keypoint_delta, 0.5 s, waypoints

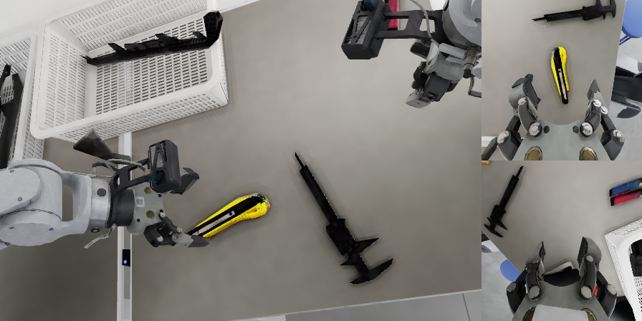R 27 602 332, -38 91 15, 38 1 92, 66. L -322 656 197, 65 75 8, 23 -9 -97, 95. Camera 727, -34 87 36, 93 36 0

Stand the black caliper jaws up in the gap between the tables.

R524494505496501504508500509 L628482502369544440484538447
